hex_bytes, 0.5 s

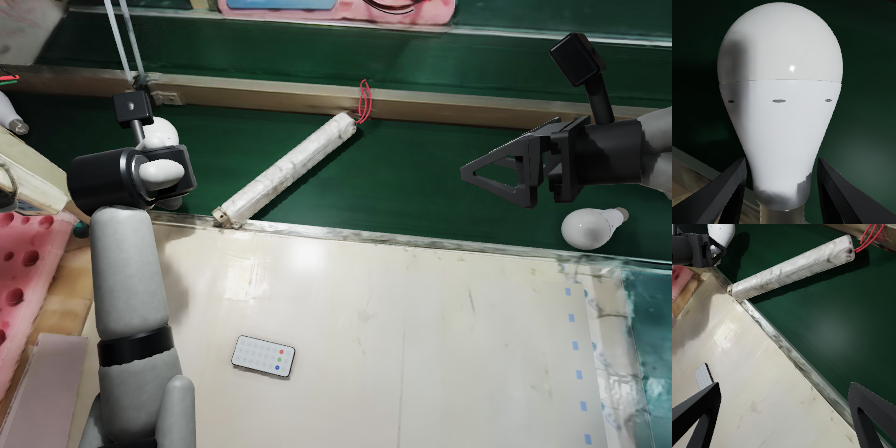R 163 350 220, -73 61 30, 65 50 57, 81. L -293 497 307, -30 79 54, 94 15 31, 44. Camera 564, -2 92 39, 100 2 0

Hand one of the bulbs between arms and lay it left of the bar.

8057F180A8127FF80714E75277DB3D8B97C9825FFF
